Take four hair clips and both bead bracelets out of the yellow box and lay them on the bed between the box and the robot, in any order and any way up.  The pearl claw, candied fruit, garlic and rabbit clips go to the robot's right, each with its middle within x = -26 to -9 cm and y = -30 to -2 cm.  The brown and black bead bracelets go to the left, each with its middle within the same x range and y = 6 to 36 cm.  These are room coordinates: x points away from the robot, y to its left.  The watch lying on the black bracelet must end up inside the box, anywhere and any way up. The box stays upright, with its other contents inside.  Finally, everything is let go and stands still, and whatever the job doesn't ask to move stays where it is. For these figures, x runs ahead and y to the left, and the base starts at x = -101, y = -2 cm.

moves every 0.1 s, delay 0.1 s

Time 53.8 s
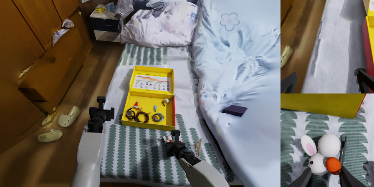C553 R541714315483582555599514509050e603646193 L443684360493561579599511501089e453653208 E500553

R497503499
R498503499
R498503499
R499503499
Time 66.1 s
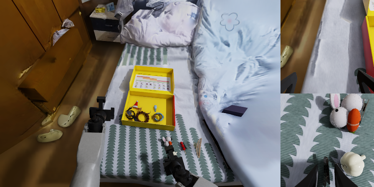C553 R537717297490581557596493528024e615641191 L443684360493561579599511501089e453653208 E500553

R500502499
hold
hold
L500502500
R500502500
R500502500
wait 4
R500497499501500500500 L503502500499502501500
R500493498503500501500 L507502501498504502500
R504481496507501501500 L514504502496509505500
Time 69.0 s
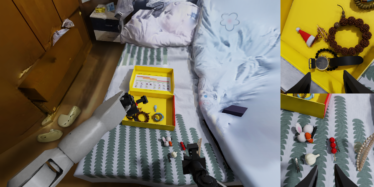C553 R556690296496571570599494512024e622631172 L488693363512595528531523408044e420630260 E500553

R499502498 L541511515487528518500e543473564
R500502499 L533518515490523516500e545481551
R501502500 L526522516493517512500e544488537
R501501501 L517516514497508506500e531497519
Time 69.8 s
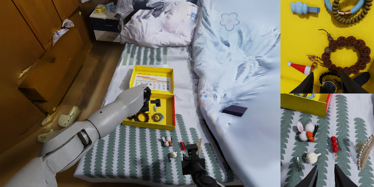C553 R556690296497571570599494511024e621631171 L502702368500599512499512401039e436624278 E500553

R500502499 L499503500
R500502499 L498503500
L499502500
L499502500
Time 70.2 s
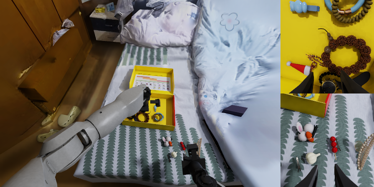C553 R556690295496571570599494511024e620631170 L502702368500599512499512401039e436624278 E500553

L499502500
L499502500
L500502500
L500502500
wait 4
L501502500500503500500
L501502500500505500500
L501502500501510500500
R500502500 L501504499501514500500
R500502500 L500504501500515500500
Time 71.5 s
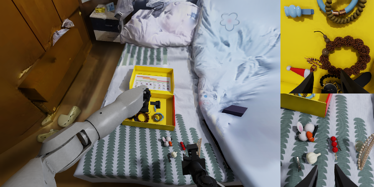C553 R556690295496571570599494511024e620631170 L503704366502599511486512402039e435624278 E500553

L500502504501515500500
R500502500 L501502504501515500500
R500502500 L500505503501514501500
R500502500 L500509502500512501500
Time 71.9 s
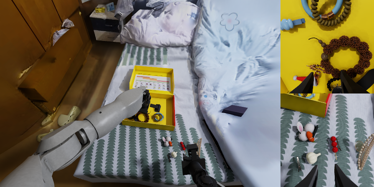C553 R556690295496571570599494511024e620631170 L504705366505599511465512407039e434622279 E500553

R500502500 L501511503500512500500
L502516504500507500500
R500502500 L502520505501503500500
L506523503
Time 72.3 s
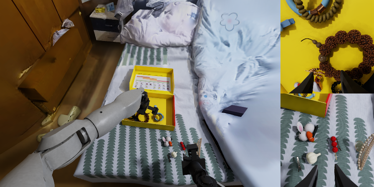C553 R556690295496571570599494511024e620631170 L501710368505599511456513411039e436622280 E500553

L507524501
L506519500
R500502500 L504516498
L503509498
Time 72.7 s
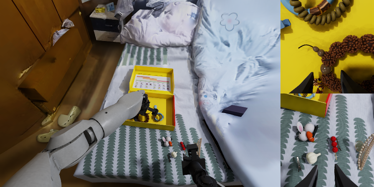C553 R556690295496571570599494511024e620631170 L502717369506599512455513412039e440623280 E500553

L503504499
R500502500 L503502499500500500461
L503502499500500500461
L503502499500500500475
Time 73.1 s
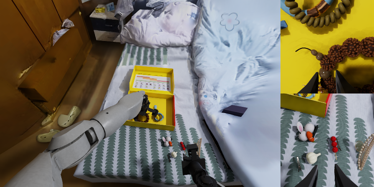C553 R556690295496571570599494511024e620631170 L503717370506599512455514412019e441623280 E500553

L502502499499500500482
L501502500499500500482
L501502500500500500482
L500497501
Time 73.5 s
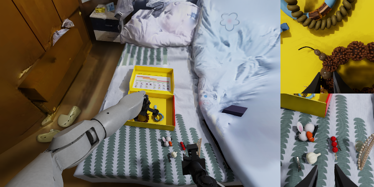C553 R556690295496571570599494511024e620631170 L503717370506599512455513412019e442623280 E500553

L499492501
L499480503
L498470505
L494462508
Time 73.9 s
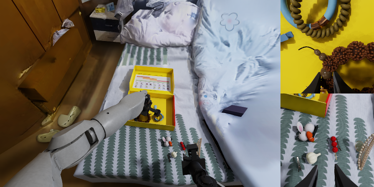C553 R556690295496571570599494511024e620631170 L506712367506599510454512412019e439622281 E500553

L494457512
L496462510
L496470508
L497482505
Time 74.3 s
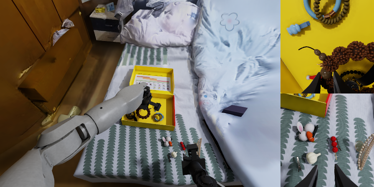C553 R556690295496571570599494511024e620631170 L505697371506599512454513412019e434619283 E500553

L497489504
L497495502
L497498502
L497499502
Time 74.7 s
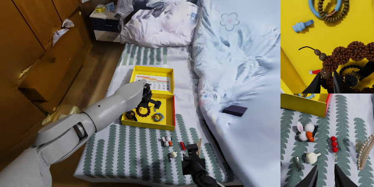C553 R556690295496571570599494511024e620631170 L505695370506599512454513412019e433618283 E500553

L497499502
R500502500 L497500502
L497500503
L498500502
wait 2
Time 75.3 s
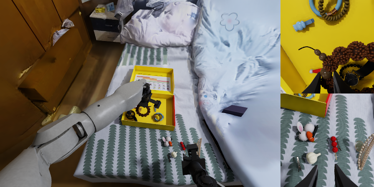C553 R556690295496571570599494511024e620631170 L504695371506599512454513412019e432617283 E500553

hold
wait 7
L498502494
L496502488
L489503472500498500490
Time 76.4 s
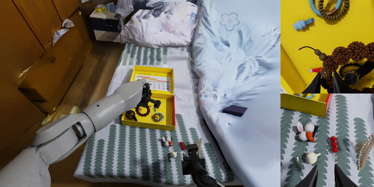C553 R556690295496571570599494511024e620631170 L504692369506599513455514412018e428618281 E500553

L482505459499497501490
L475508441499496501490
L471510433499495501490
L469509428499496501490
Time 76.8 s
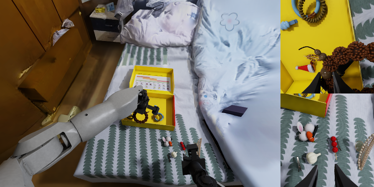C553 R556690295496571570599494511024e620631170 L498692352506599513461514409018e416619272 E500553

L469508428499496501490
L472514432499496500490
L474521435499496500490
L480537451499497501490
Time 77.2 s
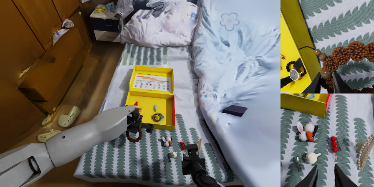C553 R556690295496571570599494511024e620631170 L488695327505599513466513407018e402621257 E500553

L485548465
L493548482e507520478
L501541489e513520485
L506528494
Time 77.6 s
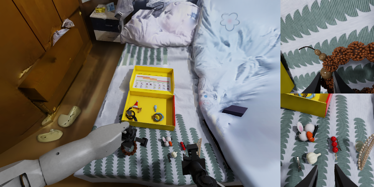C553 R556690295496571570599494511024e620631170 L482712318502599512468512406018e399624248 E500553

L506518496
L504509499500500499518
L503505500500500499518
L502503499500500499516
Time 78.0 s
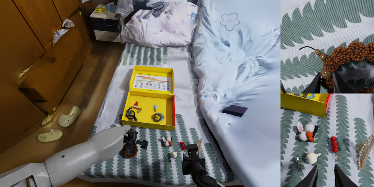C553 R556690295496571570599494511024e620631170 L483715318503599512468512406032e401627246 E500553

R500502500 L503503498
L502504497
L502504497
L502503497
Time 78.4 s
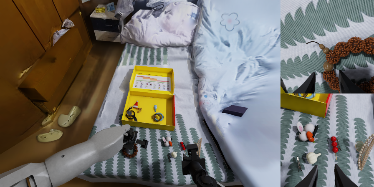C553 R556690295496571570599494511024e620631170 L483715318503599512468513406034e401627246 E500553

L502502499
L501502499
L501502500
L501502500
L500502500
hold
hold
L500502500
L500502500
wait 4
L500497500
L500491500
L499477500
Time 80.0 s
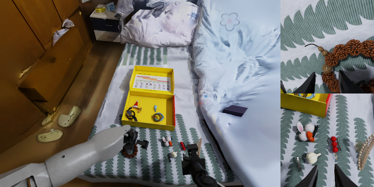C553 R556690295496571570599494511024e620631170 L485714317504599512467513406034e401626246 E500553

L499465500
L494452510501497500500
L493445519503494500500
L494457537505488498500
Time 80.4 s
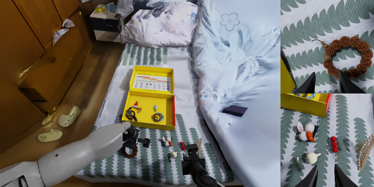C553 R556690295496571570599494511024e620631170 L485698318504599512471512405034e398623248 E500553

L495474548506483497500
L493493553506480497500e520517502
L498502550505481496500e528524500
L503508546505481495500
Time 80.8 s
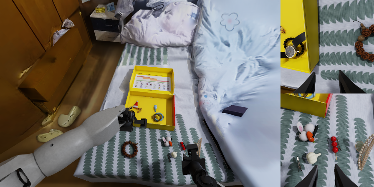C553 R556690295496571570599494511024e620631170 L480688341504597524497524403034e402624252 E500553

L503513541503481495500
R500502500 L502510542504482495500
L500505544505483496500
L501504535503486497500e535519503
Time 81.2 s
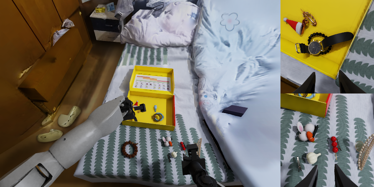C553 R556690295496571570599494511024e620631170 L479691360503595532525530408034e415632254 E500553

L502505527502489497500e534518501
L505507515501493497500
L506509505499496498500
L501506501
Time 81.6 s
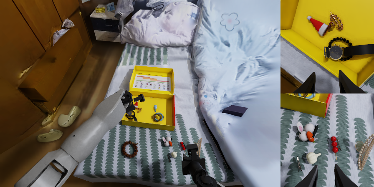C553 R556690295496571570599494511024e620631170 L480692366503594534533531411034e423635255 E500553

L499503502e506506497
L498501501e505505497
L500502500
L502504497
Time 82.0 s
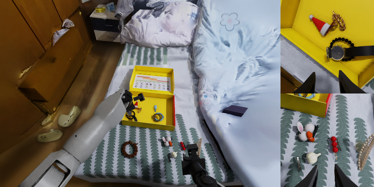C553 R556690295496571570599494511024e620631170 L479691368502594535535532412034e424636254 E500553

L502504498
L500502500
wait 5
L500502500
L500508503
L499513506501502500500
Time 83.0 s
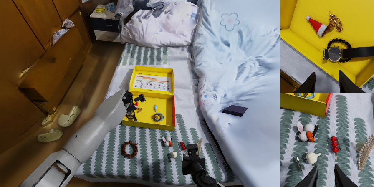C553 R556690295496571570599494511024e620631170 L480692367502594534535531411034e426636254 E500553

L500522511
L500528514501502500500e524509501
L501529513e527510501
L505527509
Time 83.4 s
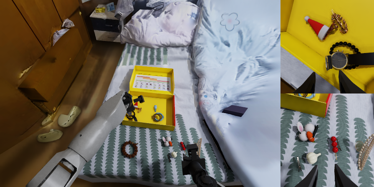C553 R556690295496571570599494511024e620631170 L478701373502593535532533411034e431638255 E500553

L507522503
L503515504
L500507503
L500502502
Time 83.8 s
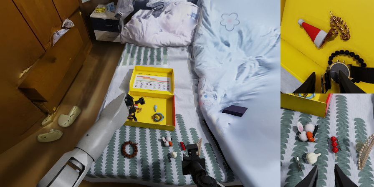C553 R556690295496571570599494511024e620631170 L480708373503594534532531410034e436639256 E500553

L500500502500500500466
R500502500 L500499502500500500466
L500499502500500500479
L499499503501500500494
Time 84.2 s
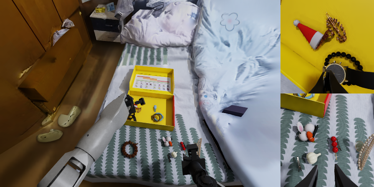C553 R556690295496571570599494511024e620631170 L480708373504594533532530410006e436639256 E500553

L499500503501500500495
L499500502501500500495
L502495502
L505489501
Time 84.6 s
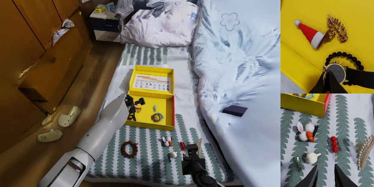C553 R556690295496571570599494511024e620631170 L481708373504594534532531410006e436639256 E500553

L510476502e504502501
L514465503e504501504
L513458505
L516454505
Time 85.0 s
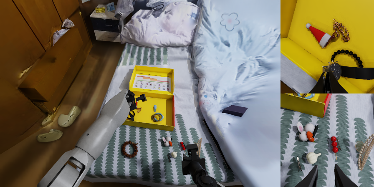C553 R556690295496571570599494511024e620631170 L484696374503594534532531411006e436638257 E500553

L510458506
L503463508e503498508
L498476506e507502502
L502487502
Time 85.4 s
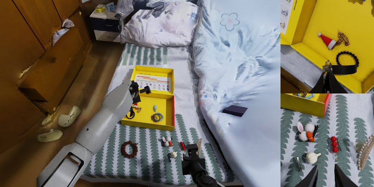C553 R556690295496571570599494511024e620631170 L485679378502593536533533412006e436636261 E500553

L509500495
L508502496
L503502498
L500503499
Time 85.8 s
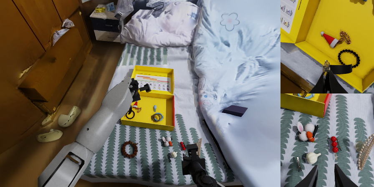C553 R556690295496571570599494511024e620631170 L488679376503594535531532411006e437636261 E500553

L500503499
L500502499
L501503499
L500502499
L500502499
L500502499
L500503499
L500503500
L500502500
hold
L505502503
L509502505500502500495
L523502511499506500495
L534499518500509500495e533498516
L543497524501511500495e542496521
